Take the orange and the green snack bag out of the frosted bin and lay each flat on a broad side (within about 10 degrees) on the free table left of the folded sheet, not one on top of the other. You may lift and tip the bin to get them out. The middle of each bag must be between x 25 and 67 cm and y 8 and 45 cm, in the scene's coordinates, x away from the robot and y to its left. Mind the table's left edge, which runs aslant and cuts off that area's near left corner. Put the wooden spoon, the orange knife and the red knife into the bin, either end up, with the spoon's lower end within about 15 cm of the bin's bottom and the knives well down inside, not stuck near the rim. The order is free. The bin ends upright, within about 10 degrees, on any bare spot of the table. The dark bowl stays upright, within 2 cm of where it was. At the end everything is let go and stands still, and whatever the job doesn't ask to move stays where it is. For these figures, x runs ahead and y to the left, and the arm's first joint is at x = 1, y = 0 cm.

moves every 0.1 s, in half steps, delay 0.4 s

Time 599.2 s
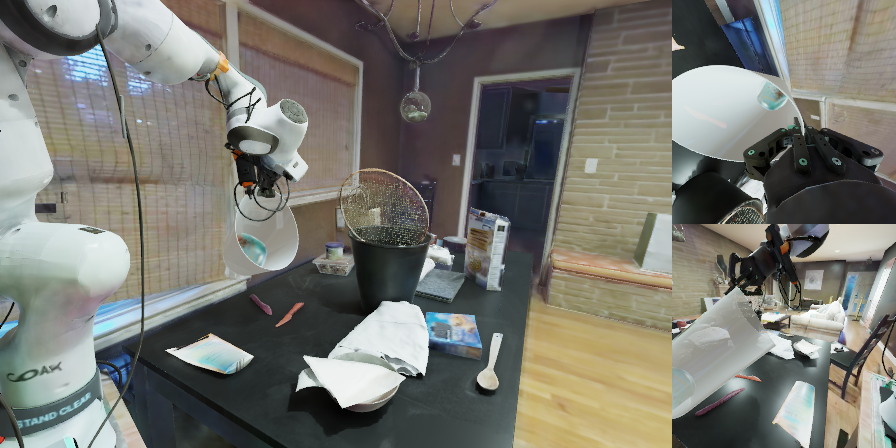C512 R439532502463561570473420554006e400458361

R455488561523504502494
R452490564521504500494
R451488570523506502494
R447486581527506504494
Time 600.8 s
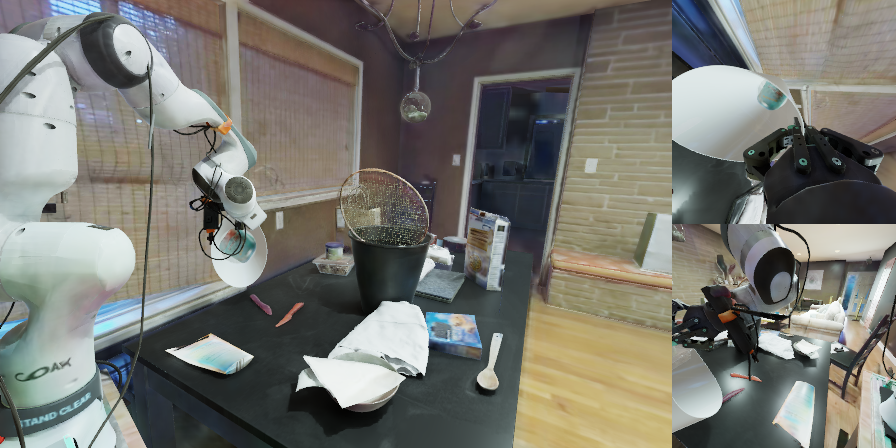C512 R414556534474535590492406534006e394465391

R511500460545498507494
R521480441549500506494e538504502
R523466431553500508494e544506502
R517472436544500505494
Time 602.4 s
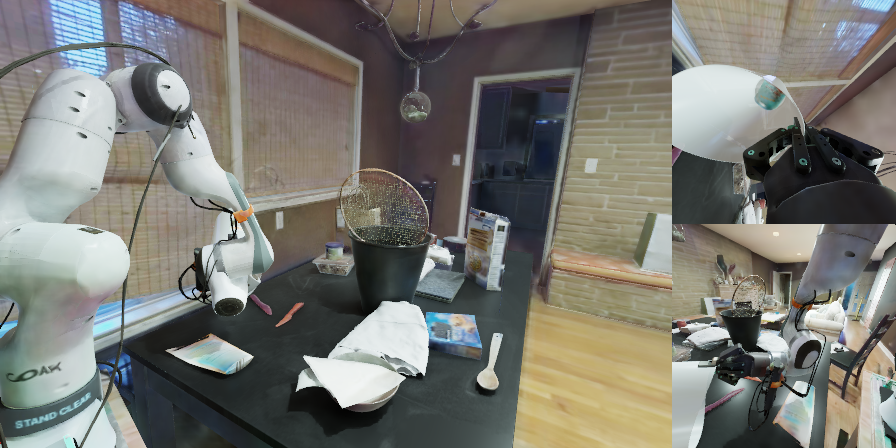C512 R415572515477476594509403478007e402478412

R494492487517498496494
R496494485517498496494
R495492491515498496494
R495490497512498495494
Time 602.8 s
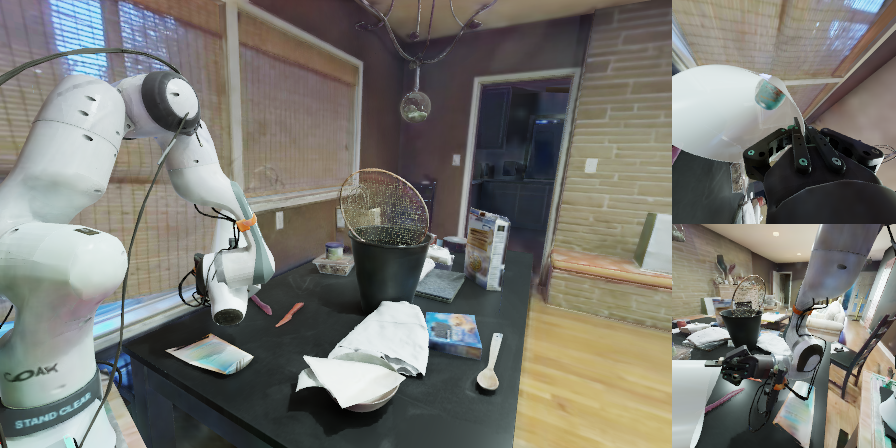C512 R416573512479471593510404472007e405481414

R493488501509498495494
R493488504509498495494
R493488504507498496494
R493488504507498496494
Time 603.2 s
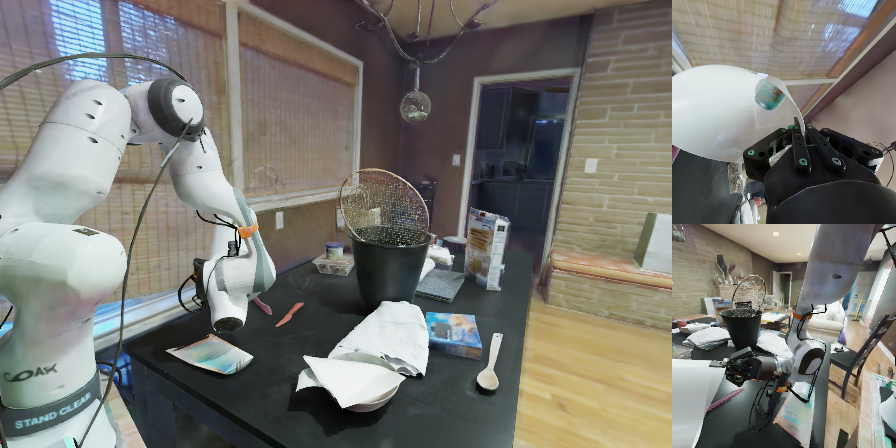C512 R417573510479467592510406469007e406483416

R493488504507498496494
R493488504507498496494
R493488504507498496494
R493488504507498496494
R497486505506498498494
R498486507506498498494
R499486506
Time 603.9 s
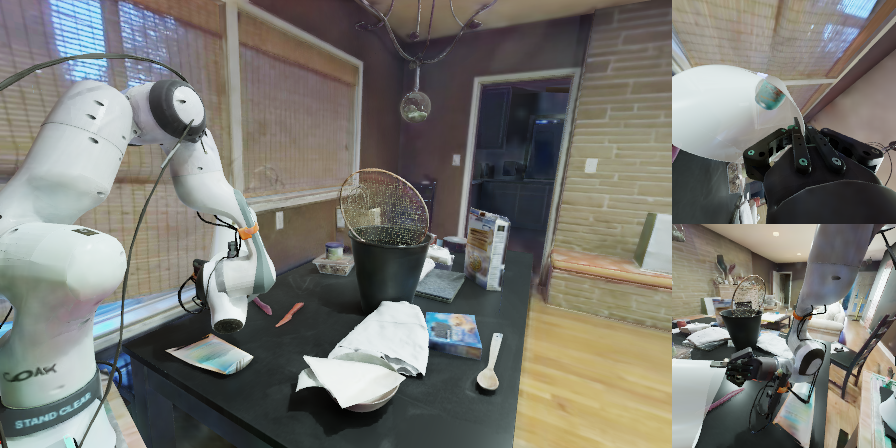C512 R416573510479467592510406468007e407483416

R499486506
R499486506
R499486506
R502486509506496501494
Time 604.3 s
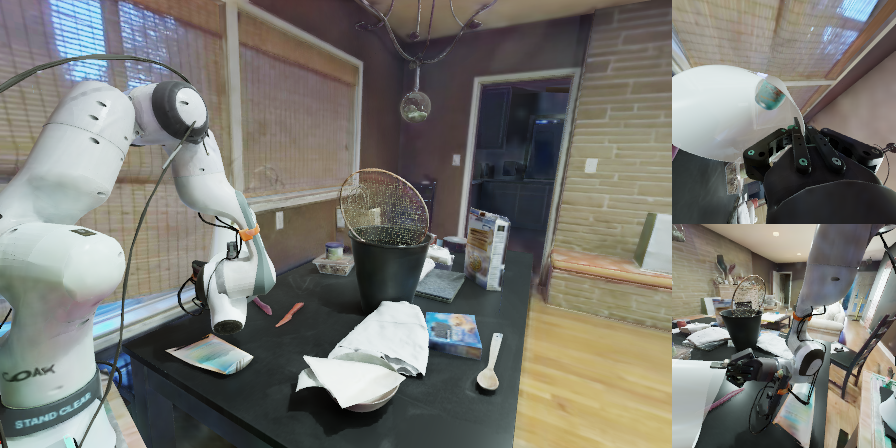C512 R416573509478466591509406467007e408484416

R505486509506492501494
R506486510507490502494
R508486509505488503494
R508486509507486505494
R511484509507486505494
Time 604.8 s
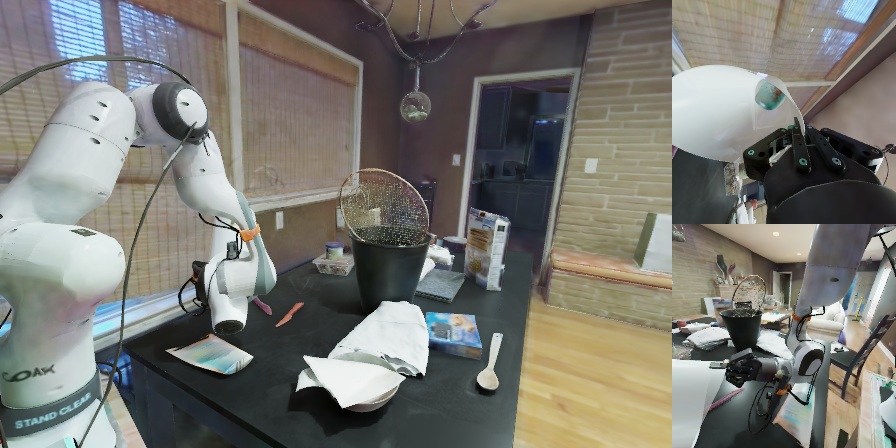C512 R416574510477466591508406467007e408484417

R511484509505486506494
R509484508505486506494
R505484506504488507494
R504482505504492507494
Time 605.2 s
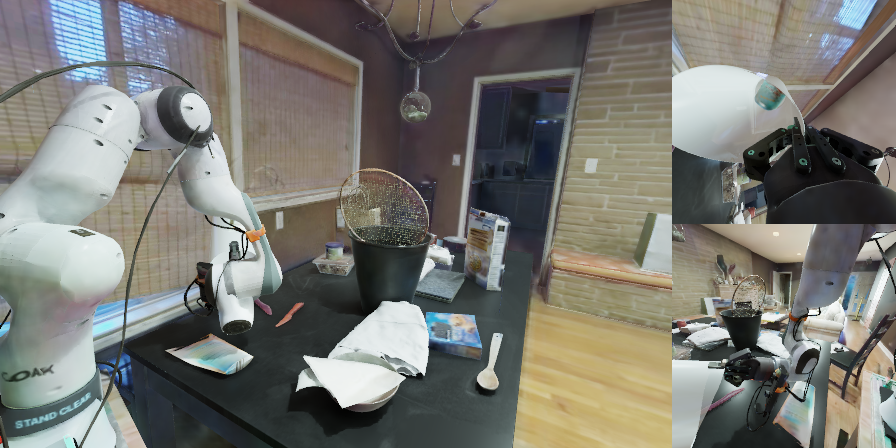C512 R416574511473464589509407465007e410486418

R503482503504494507494
R500482500504494507494
R500482500502494506494
R500480500501496507494
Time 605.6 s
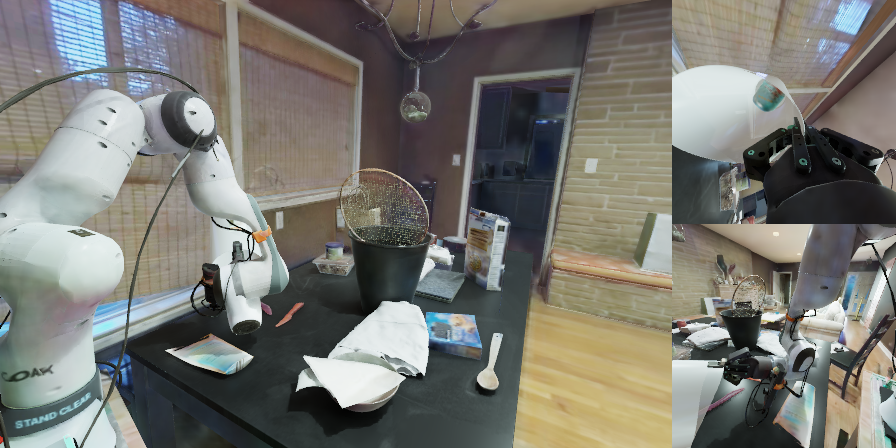C512 R417574512469463588510407465007e411488419

R500480500501496507494
R500480500501496507494
R500480500501496507494
R500480500501496507494
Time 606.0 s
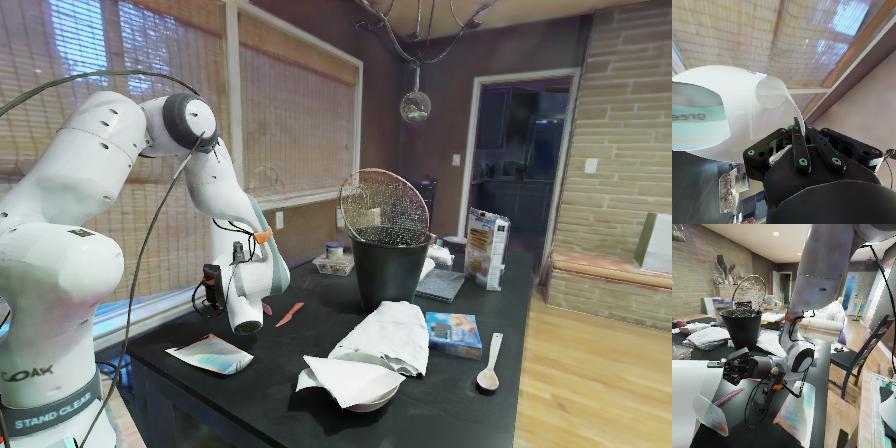C512 R418574512469463587510407464007e411489420

R500480500501496507494
R500480500502496506494
R500480500
R499482498
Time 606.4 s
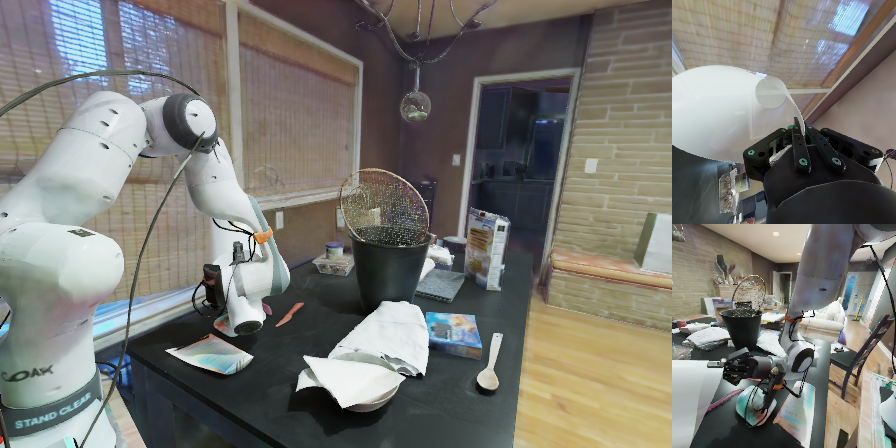C512 R418574512469463587510407464007e411489420

R499484498
R496486498
R496486498
R496486498
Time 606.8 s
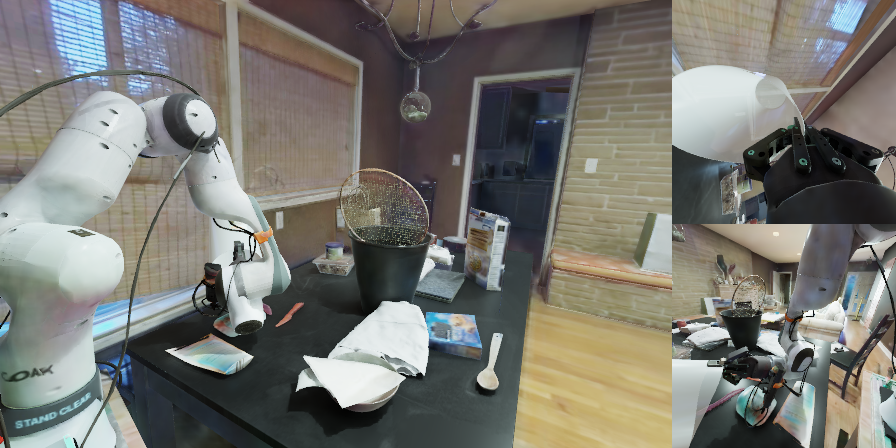C512 R418574512469462587513407464007e411489420

R496486498
R496486498
R496488498
R496490498
R497492500
R497494500
